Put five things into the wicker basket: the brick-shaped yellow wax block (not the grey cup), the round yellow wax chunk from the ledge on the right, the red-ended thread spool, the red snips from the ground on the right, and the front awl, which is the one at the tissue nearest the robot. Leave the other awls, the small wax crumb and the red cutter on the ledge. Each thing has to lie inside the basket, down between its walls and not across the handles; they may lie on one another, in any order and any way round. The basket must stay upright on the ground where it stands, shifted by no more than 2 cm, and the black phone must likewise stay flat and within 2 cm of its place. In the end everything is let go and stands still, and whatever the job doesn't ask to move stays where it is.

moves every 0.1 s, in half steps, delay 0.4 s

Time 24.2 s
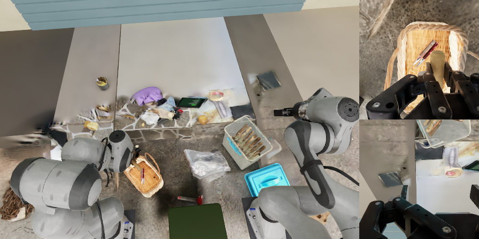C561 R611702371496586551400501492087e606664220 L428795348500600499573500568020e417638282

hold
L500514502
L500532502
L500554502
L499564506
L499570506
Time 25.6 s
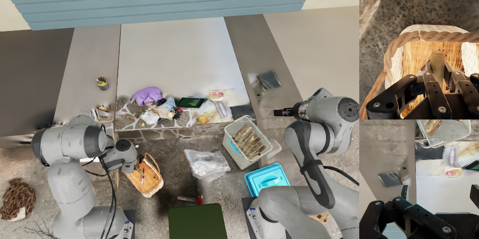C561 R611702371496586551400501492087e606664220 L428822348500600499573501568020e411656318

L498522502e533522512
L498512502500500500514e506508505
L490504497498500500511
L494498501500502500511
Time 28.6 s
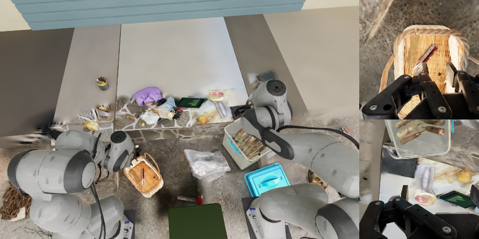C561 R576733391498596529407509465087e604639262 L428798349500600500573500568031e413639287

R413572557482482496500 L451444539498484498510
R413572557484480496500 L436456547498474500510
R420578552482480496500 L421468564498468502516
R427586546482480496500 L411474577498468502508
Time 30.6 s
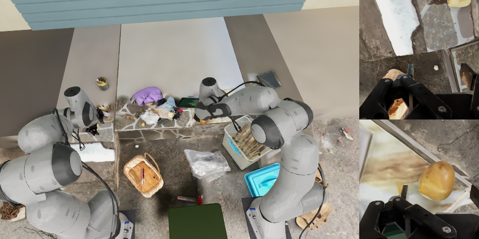C561 R532791417501600500425500434087e582659334 L382768388501600499525501597070e401640289

hold
hold
R496522500
R492544497500498500500
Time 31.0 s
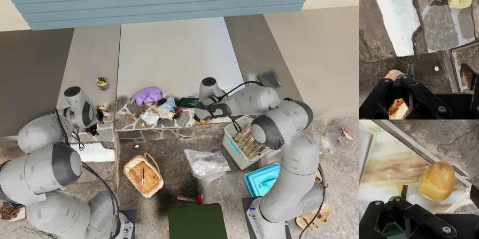C561 R532791417501600500425500434087e582659335 L382767388501600499524501597070e401640289

R492552501500498500460
R495542506502500500460
R499514506502500500460
R498504502500500500460
R498500500500500500460
R500500502500500500460
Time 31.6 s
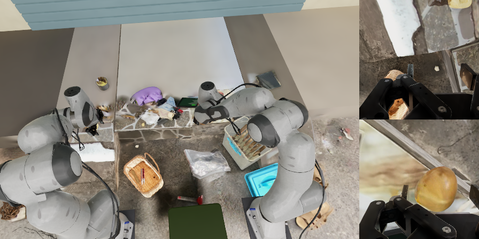C561 R531799416501600499425500433080e580662337 L382767388500600499524501597070e401640288

R500502502500500502460
R500502502500500502460
hold
hold
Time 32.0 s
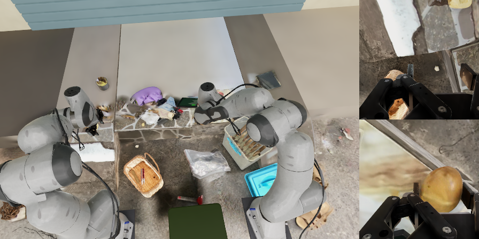C561 R531800416501600500425501433060e580663338 L382767388500600499524501597070e401640288

hold
hold
hold
hold
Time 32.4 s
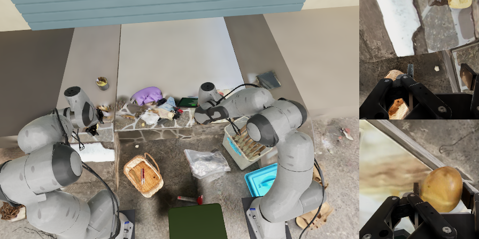C561 R531800416501600500425501433060e580663338 L382767388500600499524501597070e401640288

hold
R500480500
R500460500
R500420498
R501398494
R494404485
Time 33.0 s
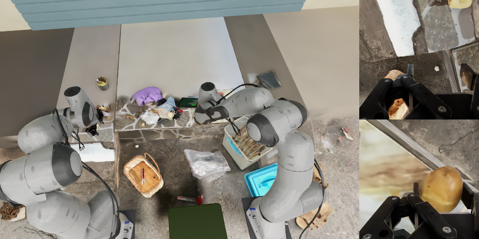C561 R531800417500600500425500433060e580662337 L382767388500600499524501597070e401640288

R486424478
R471454469500488498490
R464464460500476498490
R442480437502466498490
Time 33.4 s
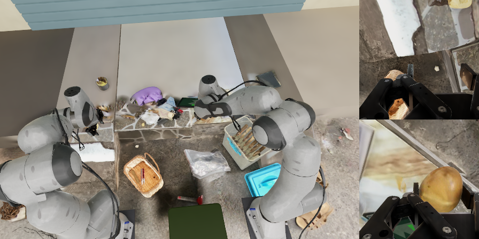C561 R530784417500600500425500433060e582656332 L382767388500600499524501597070e401640288

R428490424502460500490
R415496412502458498490
R415496414502456498490
R417494416504456498490
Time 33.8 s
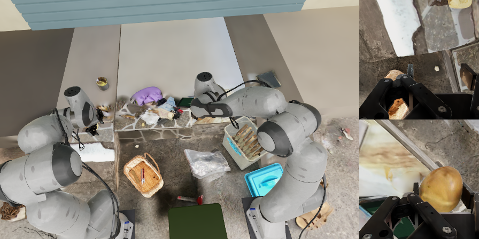C561 R523775410500600500435500424060e582652325 L382767388500600499524501597070e401640288

R415496412504458500490
R415496414504458498490
R415496416502456498490
R413496416502456498490
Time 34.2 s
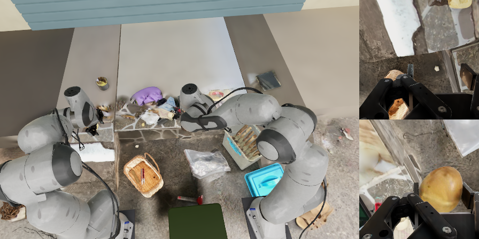C561 R505774392500600501463501407060e579650320 L382767388500600499524501597070e401640288

R412498418502458498490
R412498418504458496490
R410498418502456496490
R410498418502456496490
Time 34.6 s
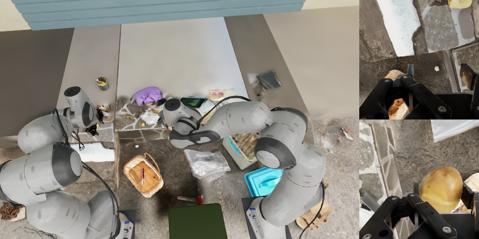C561 R486774373499600503496503400060e573650317 L382767388500600499524501597070e401640288

R412496420502458496490
R418498425504460496490
R423498429504462496490
R439506447502466498490
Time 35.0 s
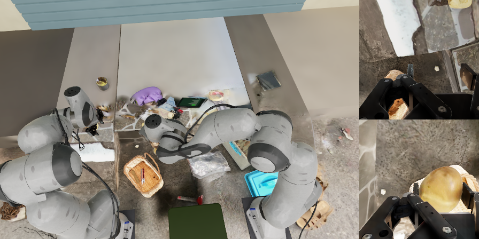C561 R466774354499600504530504405060e565653316 L382767388500600499524501597070e401640288

R448514456502470498490
R465520474502478498490
R474522479502484498490
R480540484502492498490
